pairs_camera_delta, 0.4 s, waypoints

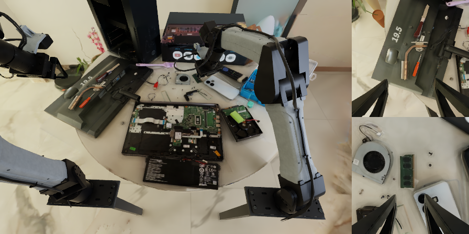R 127 -193 743, -11 29 95, 92 -34 21, 44. L -407 -143 532, 8 9 99, 99 9 -9, 70. Camera 556, -3 -57 -82

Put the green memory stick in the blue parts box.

R: position x=-12 y=-11 z=+18 rotation rx=+3.6 ry=-0.3 rz=+1.2 grip=+1 | L: position x=+0 y=+0 z=+0 rotation rx=+0.0 ry=-0.1 rz=+0.0
